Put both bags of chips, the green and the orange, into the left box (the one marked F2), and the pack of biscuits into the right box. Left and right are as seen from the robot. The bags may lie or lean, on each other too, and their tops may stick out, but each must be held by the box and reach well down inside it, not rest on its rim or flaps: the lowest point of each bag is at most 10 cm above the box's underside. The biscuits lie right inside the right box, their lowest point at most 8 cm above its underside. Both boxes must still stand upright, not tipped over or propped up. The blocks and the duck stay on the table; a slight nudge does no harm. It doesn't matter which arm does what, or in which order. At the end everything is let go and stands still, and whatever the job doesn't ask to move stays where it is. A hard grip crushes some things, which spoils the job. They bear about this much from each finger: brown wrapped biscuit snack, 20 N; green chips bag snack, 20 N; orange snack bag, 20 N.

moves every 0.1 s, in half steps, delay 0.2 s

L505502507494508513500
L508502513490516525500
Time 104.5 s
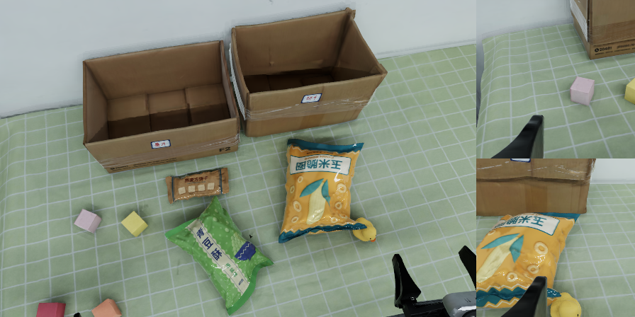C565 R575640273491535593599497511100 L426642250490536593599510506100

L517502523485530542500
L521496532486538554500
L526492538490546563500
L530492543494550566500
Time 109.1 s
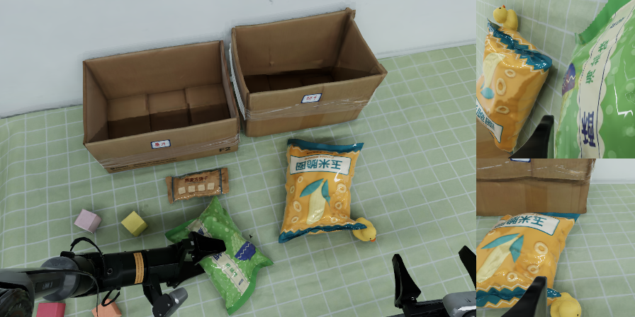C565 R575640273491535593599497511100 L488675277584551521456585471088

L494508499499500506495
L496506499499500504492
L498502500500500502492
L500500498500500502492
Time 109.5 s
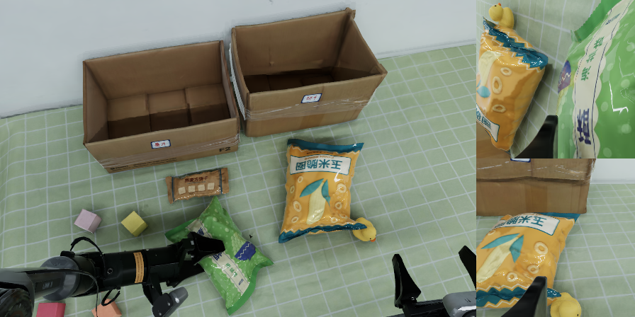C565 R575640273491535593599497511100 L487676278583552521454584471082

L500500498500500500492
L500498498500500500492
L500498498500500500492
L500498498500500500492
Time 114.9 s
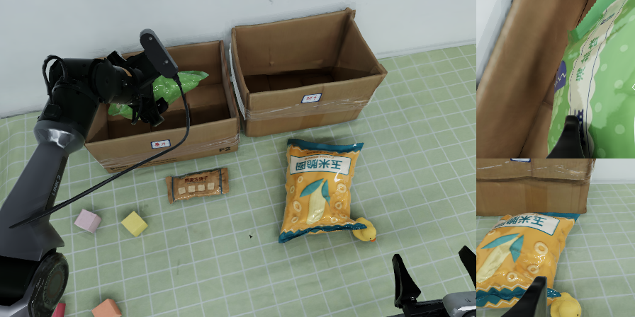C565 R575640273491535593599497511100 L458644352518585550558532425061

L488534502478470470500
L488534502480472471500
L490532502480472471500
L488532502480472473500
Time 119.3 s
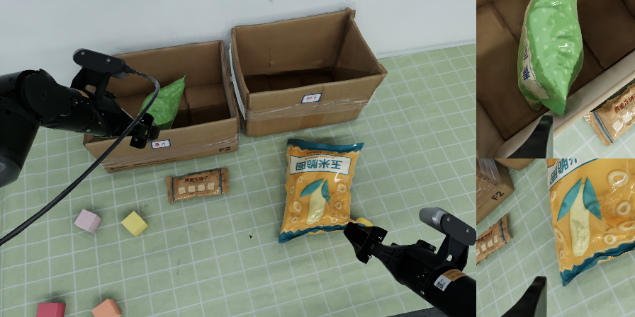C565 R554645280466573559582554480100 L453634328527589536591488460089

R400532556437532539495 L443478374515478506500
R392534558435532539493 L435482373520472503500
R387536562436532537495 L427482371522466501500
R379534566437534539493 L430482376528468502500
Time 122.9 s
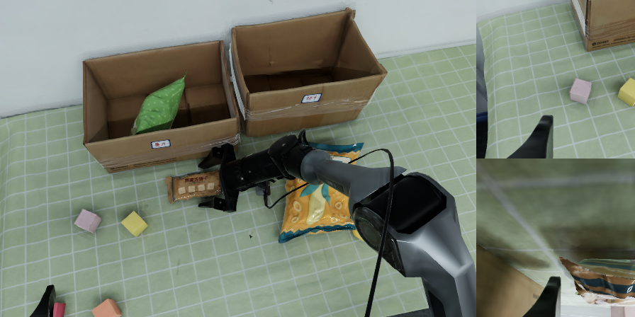C565 R480683317425567500505506400084 L426621258492561579599511502089

R505504507502500498495
R505504507502500498492
R505504505502500498492
R504502503502500498492
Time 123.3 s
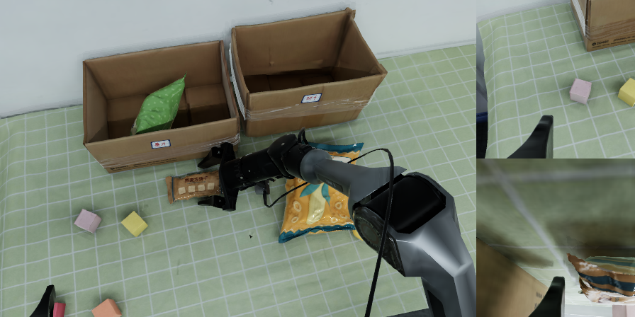C565 R479683318425566500505506400078 L426621258492561579599511502089

R502500502500500498492
R502500500500500498492
R500500500500500500492
R500500500500500500492
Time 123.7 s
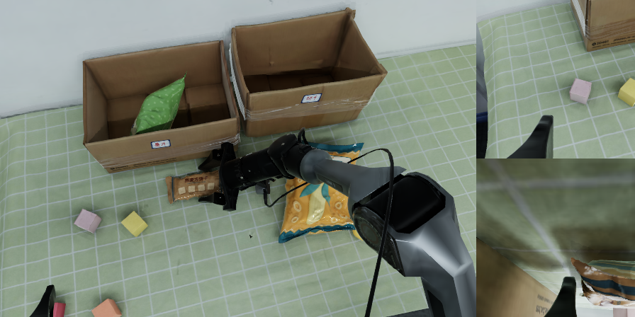C565 R480683318426567501505507400067 L426621258492561579599511502089

R500498500500500500492
R500498500498502500492
R500500500500500500492
R500498500500500500492
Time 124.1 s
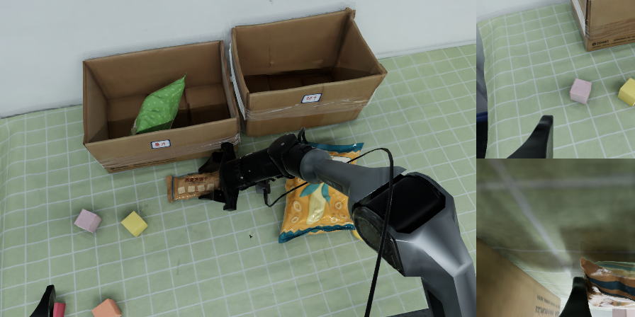C565 R480683318426567501505507400055 L426621258492561579599511502089

R500498500500500500492
R500500500500500500492
R500500500500500500495
R500498500500500500495
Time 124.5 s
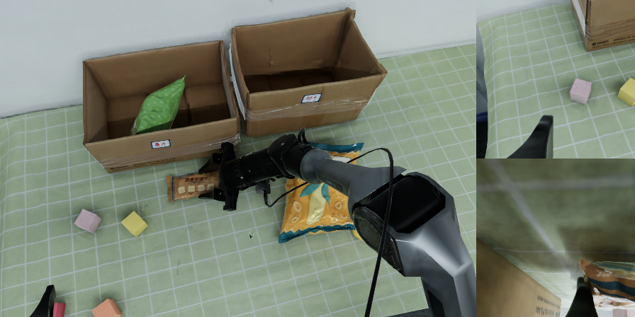C565 R480683318426567501505507400051 L426621258492561579599511502089

R504478501502500500506
R508458499504500501500
R517430497508496501500
R523410495512494500500
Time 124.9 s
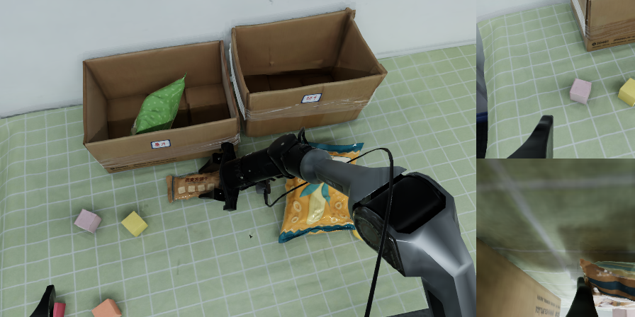C565 R480682318426567501506507400051 L426621258492561579599511502089

R535396495520490499500
R544388493527486496500
R547394497531484495500
R546400503533484493500
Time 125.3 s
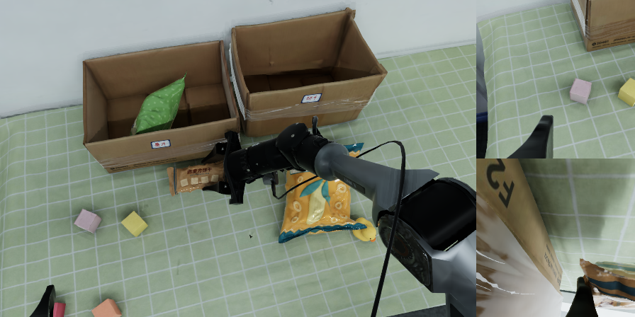C565 R484669318427568505509516402051 L426621258492561579599511502089

R532436501523488495500
R519468497510492498500
R507492491
R505498491
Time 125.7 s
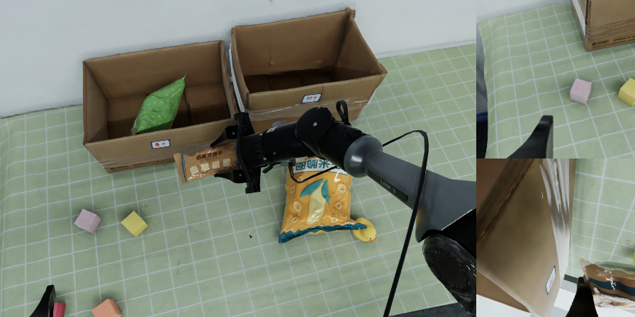C565 R489654320428569511516532407051 L426621258492561579599511502089

R503498490
R503496492
R503496494
R502494498
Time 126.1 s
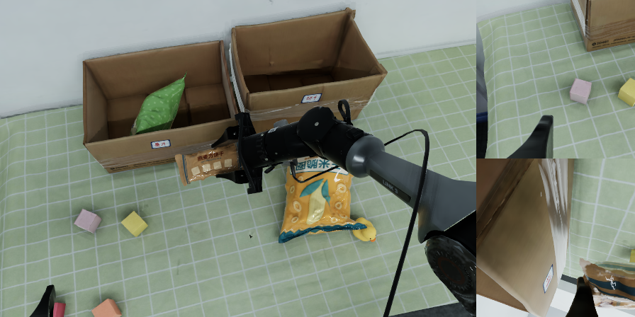C565 R490654319428569511517532407051 L426621258492561579599511502089

hold
hold
hold
hold
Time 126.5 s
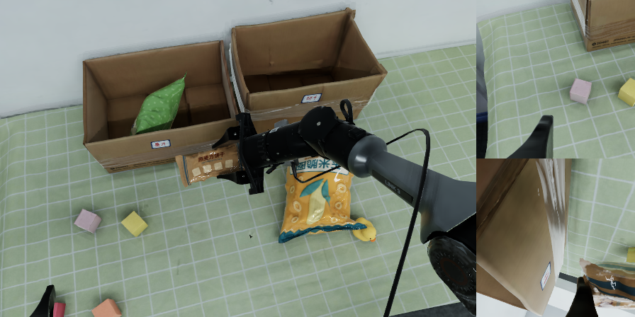C565 R490654319428569510518532407051 L426621258492561579599511502089

R510474514512496500500
R522448528522494499500
R536414554539490496500
R545390576552486494500
R553378591560484489500
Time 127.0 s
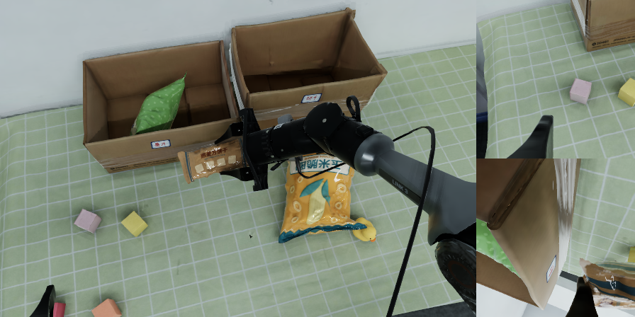C565 R493650321428568513520538409051 L426621258492561579599511502089

R556378596565484486500
R562386599566484478500
R565390601567484474500
R571402602566484466500
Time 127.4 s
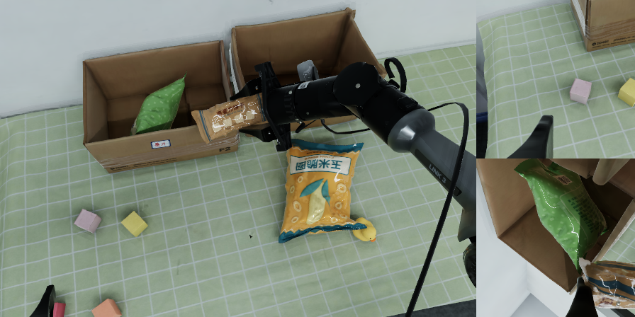C565 R501631335430566528530562428051 L426621258492561579599511502089

R576416601565482459500
R576458599556480450500
R575494592547478443500
R569542588536474435500
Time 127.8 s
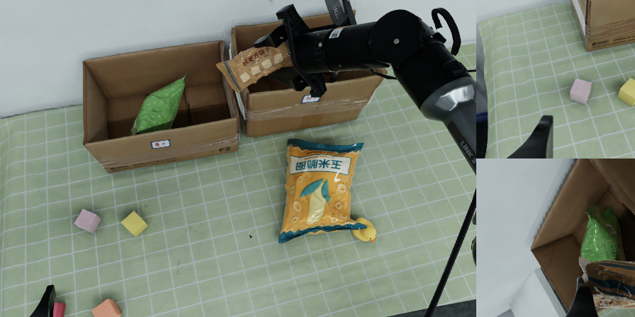C565 R512614351438564545549576458051 L426621258492561579599511502089

R564574585527472431500
R556604585521470430500
R552622585517470432500
R546632584516470436500
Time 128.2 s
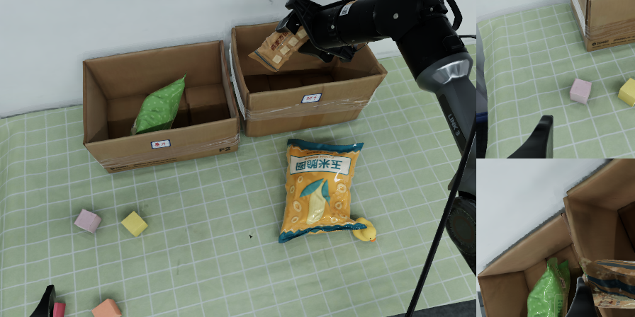C565 R524619365454574550578560483051 L426621258492561579599511502089

R544634584515472440500
R539626575514476450500
R535618564515480458500
R525598546513484470500
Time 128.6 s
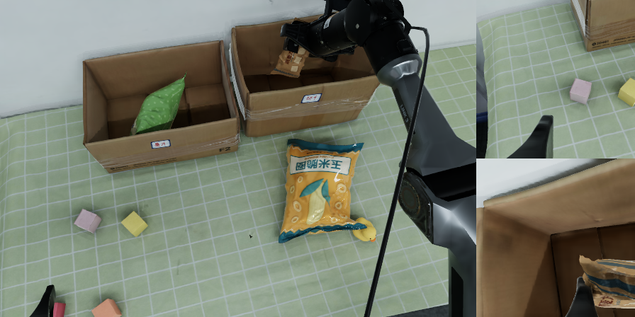C565 R530638376471582548594534499051 L426621258492561579599511502089

R518578539512488477500
R509554532512494488500
R504542525511496494500
R501526518510498498500
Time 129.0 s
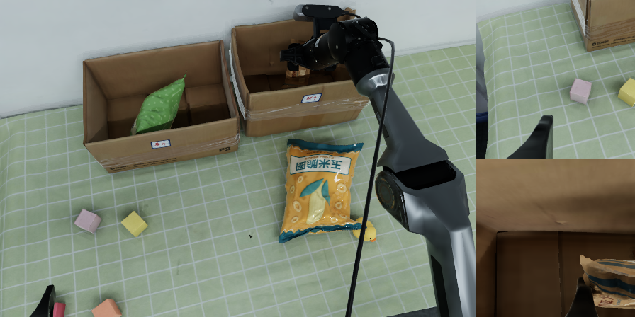C565 R535657382482586548598514511051 L426621258492561579599511502089

R500516516510498498500
R500502514508500499500
R500490514508500499500
R498490514508500499522
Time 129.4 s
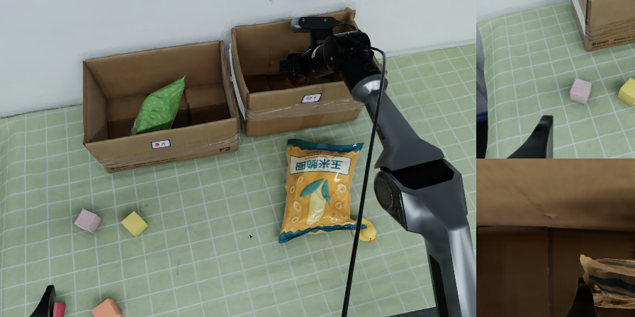C565 R536665383484586548599511512051 L426621258492561579599511502089

R498490514508500501522
R498492512508500501513
R498492512508500501500
R498494510
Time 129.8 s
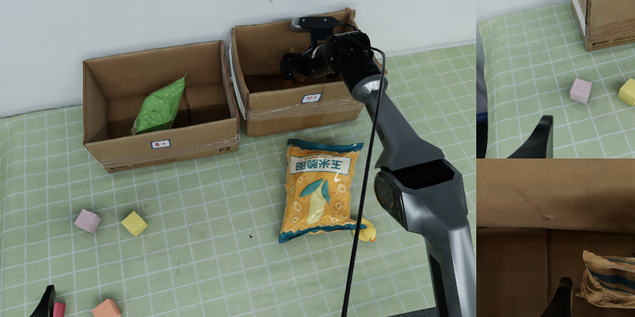C565 R536665383484586549599511513072 L426621258492561579599511502089

R499496506
hold
hold
hold
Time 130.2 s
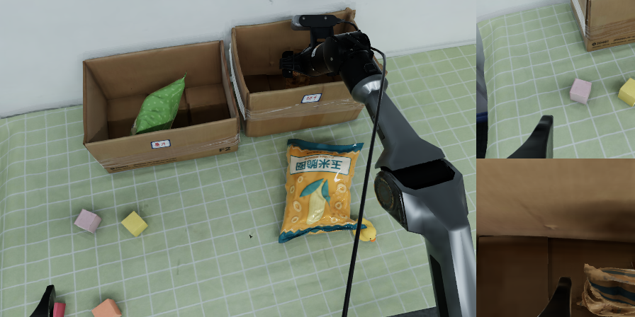C565 R536664384484584552599511513072 L426621258492561579599511502089

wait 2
R502474490
R505448481
R498414471506492501500
R489392464510486503500
R472390457519476505500
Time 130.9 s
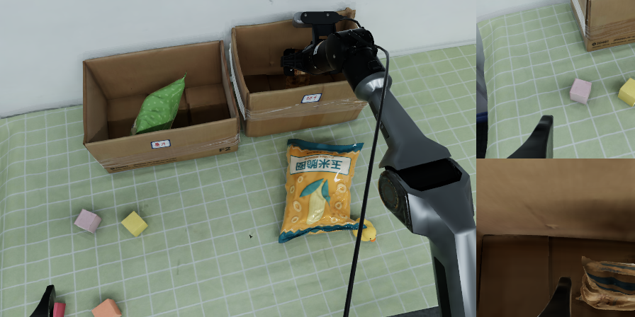C565 R536659383484584552599511513072 L426621258492561579599511502089

R459392453527470506500
R456410447533470507500
R457422441538472506500
R462438431538476504500
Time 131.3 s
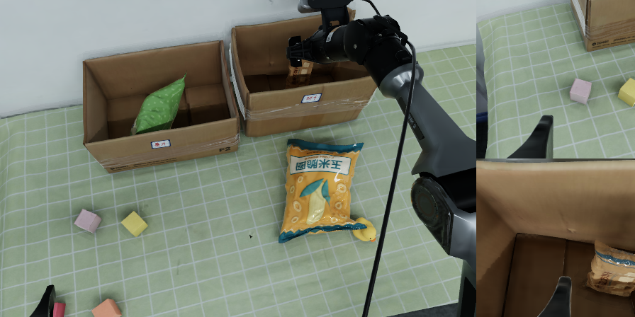C565 R534641377476577559596509527072 L426621258492561579599511502089

R469448426536478502500
R481464416533484497500
R488474409531488495500
R496494396528494490500
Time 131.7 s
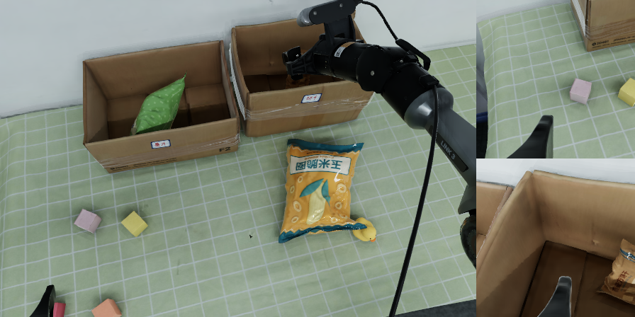C565 R530630365467564569591502541072 L426621258492561579599511502089

R503510389524496488500
R511528378521496479505
R518542371521496471505
R527552365521494457505
